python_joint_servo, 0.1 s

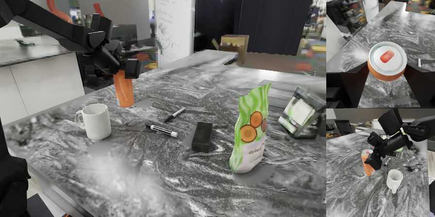R joints 24 100 73 -12 -1 -1, 453 209 156, 70 34 -63, 44 -90 0, 61. Camera 27 -372 373, 66 60 -45, 66 -75 -3
arm.servo_j([0.425, 1.748, 1.281, -0.214, -0.020, -0.015])
arm.gripper.move(0.061)

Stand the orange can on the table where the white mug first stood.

arm.servo_j([0.390, 1.945, 1.545, -0.272, -0.015, -0.011])
arm.gripper.move(0.021)
